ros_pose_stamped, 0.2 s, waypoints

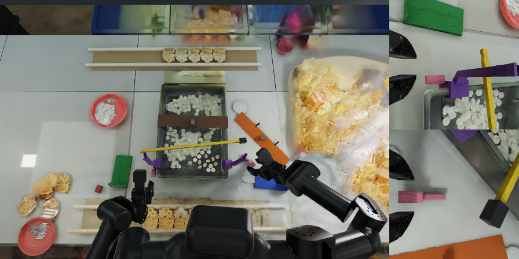R 384 -240 39, 39 32 -86, 65 -76 1, 48. L 277 279 116, 51 4 -86, 0 -100 -5, 25. Camera 74 59 1389, 35 0 -94, 0 -100 0
right_pose: {position: {x: 0.3839, y: -0.2401, z: 0.0389}, orientation: {x: -0.906, y: -0.332, z: -0.247, w: 0.087}}
right_gripper: {position: 0.0483}
left_pose: {position: {x: 0.2772, y: 0.2791, z: 0.1164}, orientation: {x: -0.964, y: 0.004, z: -0.263, w: 0.024}}
left_gripper: {position: 0.0251}

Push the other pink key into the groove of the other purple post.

right_pose: {position: {x: 0.3870, y: -0.2395, z: 0.0317}, orientation: {x: -0.906, y: -0.332, z: -0.247, w: 0.086}}
right_gripper: {position: 0.0492}
left_pose: {position: {x: 0.2772, y: 0.2789, z: 0.1162}, orientation: {x: -0.964, y: 0.005, z: -0.264, w: 0.025}}
